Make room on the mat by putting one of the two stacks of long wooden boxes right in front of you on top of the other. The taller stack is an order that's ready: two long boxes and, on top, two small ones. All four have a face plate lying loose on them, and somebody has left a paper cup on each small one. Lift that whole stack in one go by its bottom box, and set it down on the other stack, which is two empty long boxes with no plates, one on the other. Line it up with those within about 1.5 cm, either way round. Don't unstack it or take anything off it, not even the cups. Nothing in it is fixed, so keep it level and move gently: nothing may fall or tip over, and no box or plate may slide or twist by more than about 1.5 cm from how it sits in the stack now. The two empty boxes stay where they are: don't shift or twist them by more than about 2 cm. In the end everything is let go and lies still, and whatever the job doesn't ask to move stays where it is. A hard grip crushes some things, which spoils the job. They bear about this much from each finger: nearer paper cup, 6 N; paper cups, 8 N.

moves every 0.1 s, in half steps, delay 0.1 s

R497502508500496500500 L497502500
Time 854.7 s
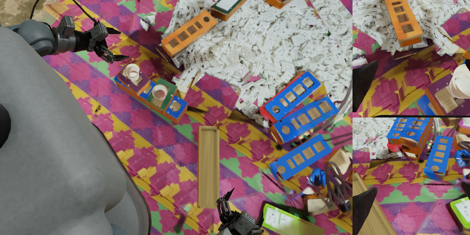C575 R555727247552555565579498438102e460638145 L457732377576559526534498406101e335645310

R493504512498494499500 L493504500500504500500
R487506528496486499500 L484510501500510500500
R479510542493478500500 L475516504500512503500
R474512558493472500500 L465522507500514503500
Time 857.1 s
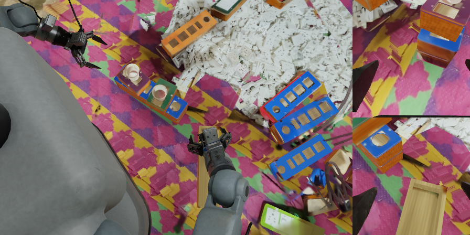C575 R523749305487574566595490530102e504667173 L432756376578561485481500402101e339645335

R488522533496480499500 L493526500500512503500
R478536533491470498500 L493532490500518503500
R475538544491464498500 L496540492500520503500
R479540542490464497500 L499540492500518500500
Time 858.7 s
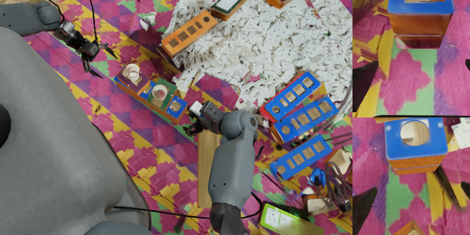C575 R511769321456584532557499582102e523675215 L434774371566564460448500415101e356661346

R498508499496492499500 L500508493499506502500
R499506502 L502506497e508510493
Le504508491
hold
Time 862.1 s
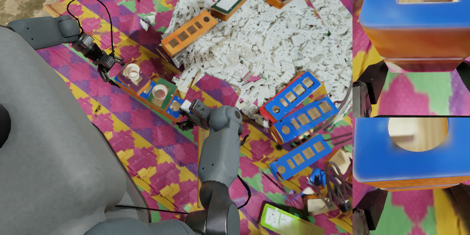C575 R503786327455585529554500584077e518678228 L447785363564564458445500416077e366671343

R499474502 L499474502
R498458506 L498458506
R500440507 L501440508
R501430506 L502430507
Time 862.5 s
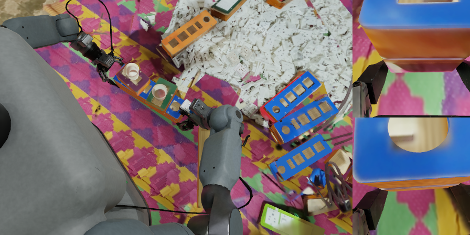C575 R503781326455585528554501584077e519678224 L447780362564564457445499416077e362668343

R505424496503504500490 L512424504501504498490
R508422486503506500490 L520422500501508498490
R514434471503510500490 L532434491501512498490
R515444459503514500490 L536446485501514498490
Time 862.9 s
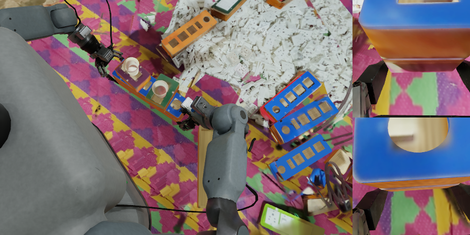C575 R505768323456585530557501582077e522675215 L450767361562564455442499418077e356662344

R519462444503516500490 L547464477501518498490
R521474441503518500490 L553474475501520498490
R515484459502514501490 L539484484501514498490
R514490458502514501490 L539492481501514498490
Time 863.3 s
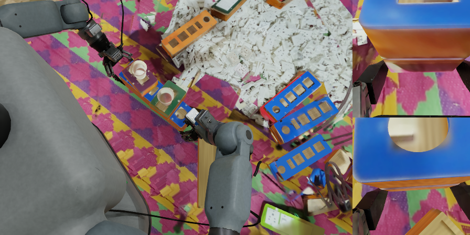C575 R508762311460585535566500575077e522672200 L458761356557564449433499425077e358662348

R518494446502518501490 L548496476500518500490
R515494456500514500490 L541496481500514500490
R514494458500514500490 L543494482501516498490
R516494445503518500490 L552496474501520498490
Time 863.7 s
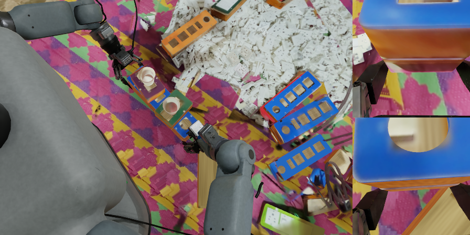C575 R511762302464585539574500568077e519668189 L466761351551564443426499433077e365666350

R513496455502514501490 L541496478498514499490
R512494457500514500490 L541494478498514499490
R515494449500520500490 L552494474500518500490
R515494459501514498490 L544496478501514498490e542508524
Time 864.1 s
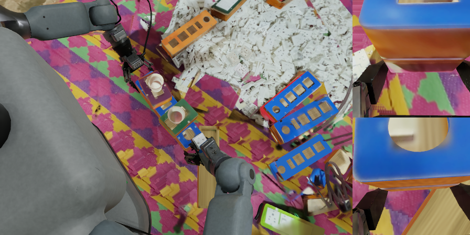C575 R514762291468585543581500559077e516664178 L475761346544564438419499442077e373670352

R514496461501514498490 L544496478500514497490e544504528
R514494451502518501490 L550496473500518500490
R513494460502514501490 L544494478500514500490
R513494462503514500490 L544494478498514499490
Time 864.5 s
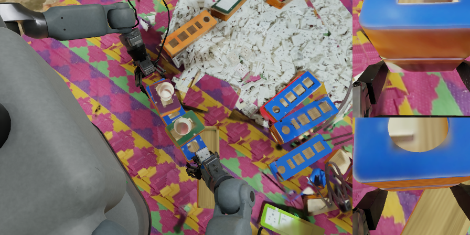C575 R517762281473585546587500550077e513658169 L484761340537564433413500451077e383673356

R512494454502518501490 L551496471498518499490
R515496459500514500490 L546496475500514500490e554500525
R515496464501514498490 L547496477501514498490e556496529
R512494457503518500490 L551496471500518500490
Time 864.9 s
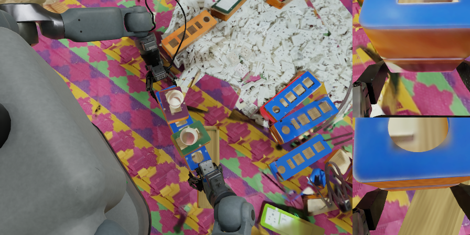C575 R520762272478585548591500541077e511651162 L493761334530564430408500460077e394675357

R511494461500514500490 L545496473498514499490
R512494464500514500490 L543496475498514499490
R511496458502518501490e481470471 L551496468500518500490e575496516
R513496462501516498490e482474477 L547496473500514500490e567490520
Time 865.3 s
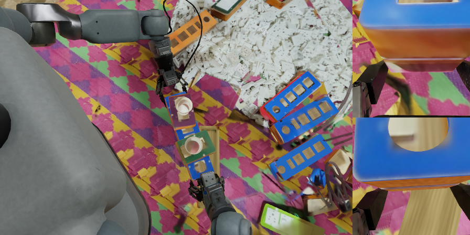C575 R522762263484585551595500530077e509645156 L502761328522564427404499470077e406676359

R512496467501516498490 L545496473500516500490
R513496460502518501490 L552498467500518500490
R516496465501514498490 L547496470500514500490
R515494466501514498490 L547496470498514499490e572486504
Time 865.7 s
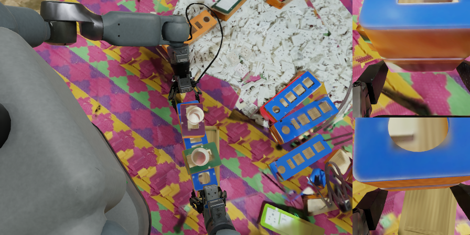C575 R524762254490585552598500519077e506638151 L512761321514565425402500482077e422675359

R511494461502516501490 L549498464498516499490e587480500
R515496466501514498490 L547496470500514500490
R510498473501514498490 L539498474500514500490
R508500476502514501490 L535500476500512500490
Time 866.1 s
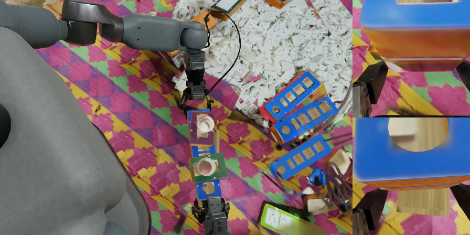C575 R526762247495585553600500509077e506632149 L521761314506564424400500492077e436673358

R511500478500510500490 L535500476500510500490e567476490
R510498487501508498490 L525500486500508500490e552474501
R507500490503506500490 L520502490500506500490
R506500492503506500490 L517502490500506500490
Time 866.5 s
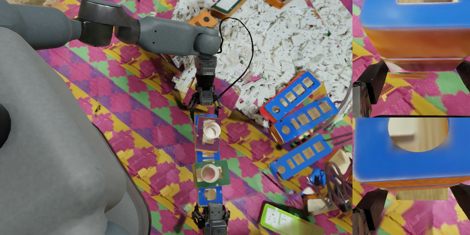C575 R527762242499585553600500502077e506629147 L526762309501565424400500498077e448670356

R508500493 L514502491
R505500496500504500490 L512500494500504500490
R507500498500504500490 L512502494e535480496
R504498501 L510500497e529480501
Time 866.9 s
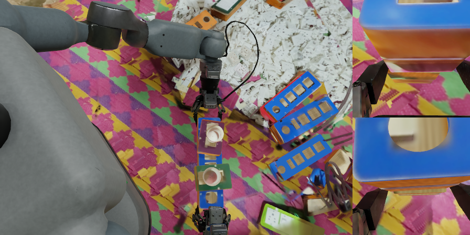C575 R528763240500585553600500500077e505628147 L529763307499565424400500501077e453668353

R506498499503504500490 L510500497500504500490
R507500498 L512500494
R506500499 L510500497
R505498504 L504498501e515490496
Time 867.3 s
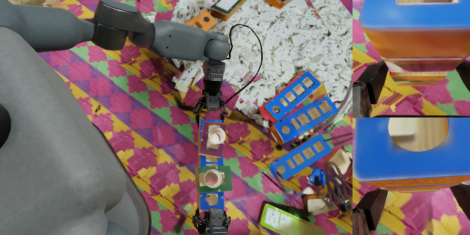C575 R528764238501585553600500498077e505628147 L531763306497565424400500503077e458666351

R502496507 L503496502e510492500
R502496507 L502496504
R502496507 L502496504
R502496507 L502496504
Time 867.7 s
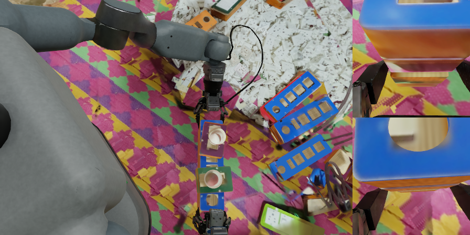C575 R528764238501585553600500498077e505628147 L531763306497565424400500503077e459665351

R502498504
R502498504
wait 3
R500506503500502500490 L503504500498502499490
R500512503 L504510501
R500512500 L503510500
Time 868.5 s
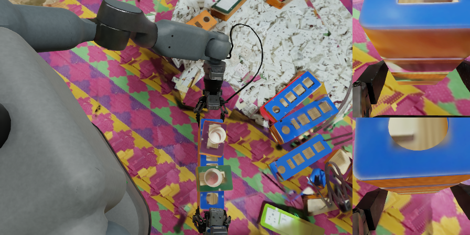C575 R528764239501584554600500498077e505629147 L531764307497564423400500503077e460665350

R501512498 L501510498
R501514498 L501512498
R501510498 L500508497
R500504497 L500502497
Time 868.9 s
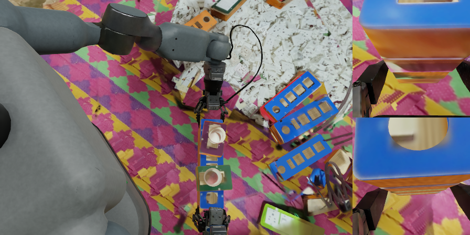C575 R528766239502584554600500497077e503631147 L531766307497564423400500504077e463664347

L501502496e507494498
L501502496e508494496
L500502497
L501502496
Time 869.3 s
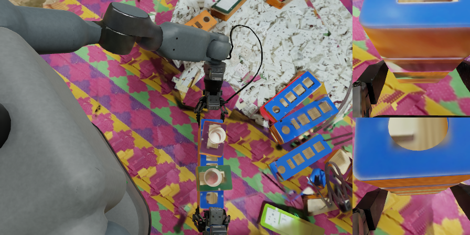C575 R528766239502584554600500497077e503632147 L531766307497564423400500504077e464664347

L500502497
hold
hold
hold
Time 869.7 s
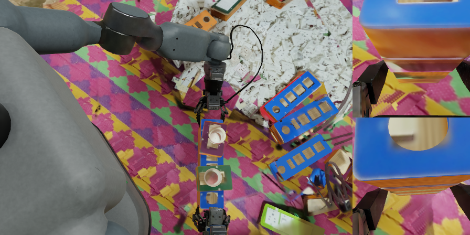C575 R528766239502584554600500497077e503632147 L532766307497564423400500504077e464664347

R501502498500502500514 L500500497500502500514
R501502498500502500510 L500500497500502500510
R498502499498500499508 L498500499502500501508
L497502508
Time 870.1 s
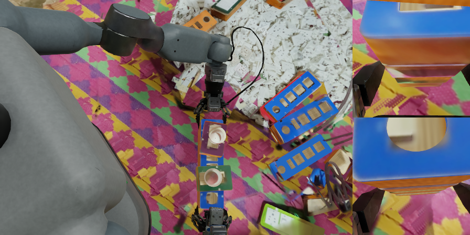C575 R529766239502584554600500496085e503632147 L532765305497564423400500504085e465663346

L496502505
hold
hold
R499492494 L498494509
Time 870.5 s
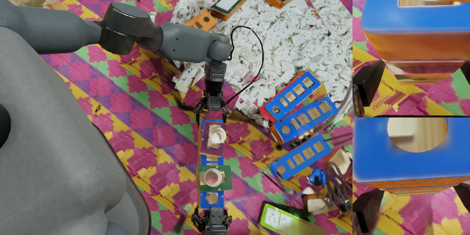C575 R529766240502584554600500496086e503631147 L532766306497564423400500504086e464663348

R498484489 L499488514
R501464476 L502468531
R499448464 L507450540
R497442458 L511436543
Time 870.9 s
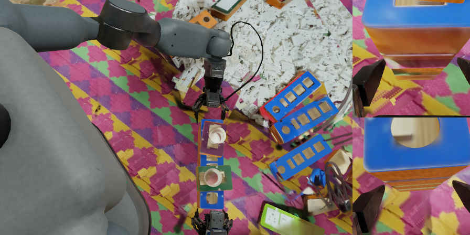C575 R529761236503584554600499496086e507624147 L531762310496565424400499504086e462663352

R491442458 L511430536
R489456467 L508442523
R486474475 L508458513e495474534
R490490487 L505478504e503480520
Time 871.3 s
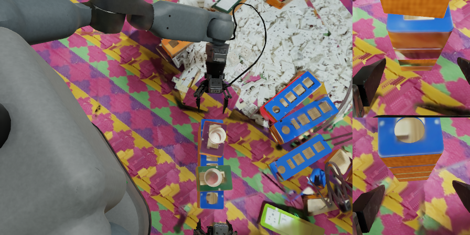C575 R529751229503584554600499496086e521605152 L532751317497564423400500504086e457659361

R492498494 L500496507
R496500499
hold
hold
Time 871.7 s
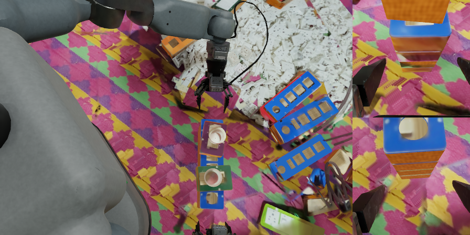C575 R528750228502585553600499496086e524602154 L532750317496564424400500505086e457657363

hold
hold
hold
hold
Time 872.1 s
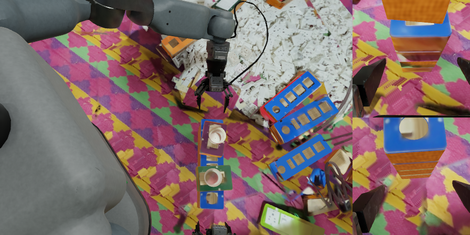C575 R528750228502585553600499496086e524602154 L532750317497564424400500504086e457657363

hold
hold
hold
hold
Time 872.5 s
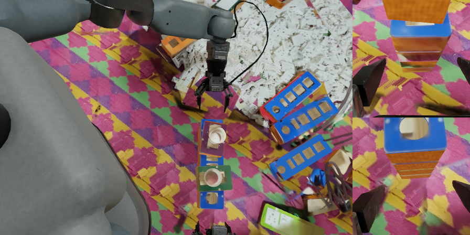C575 R528750228502585553600500496086e524602154 L532749318497564424400500504086e457657363

hold
hold
hold
hold
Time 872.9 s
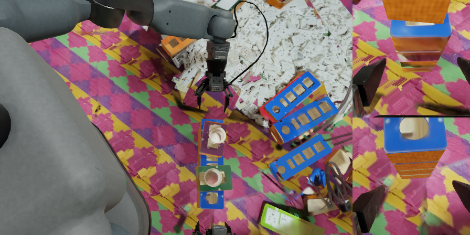C575 R528750228502585553600500497086e524602154 L532749318497564424400500504086e457657363

done
